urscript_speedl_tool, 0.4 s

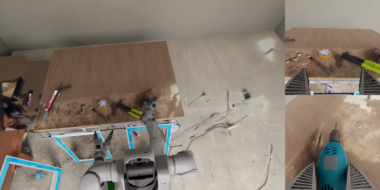R 33 1374 752, 8 72 69, 75 42 -51, 71. L -308 1230 455, -7 39 92, 100 -1 8, 119. Camera 1418, -2 85 53, 100 2 0

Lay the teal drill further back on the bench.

speedl(in_tool([0.033, -0.036, -0.030, 0.05, -0.03, -0.08]), a=5) # right
rq_move(193) # right
speedl(in_tool([0.000, 0.000, 0.000, 0.00, 0.00, 0.00]), a=5) # left
rq_move(2) # left
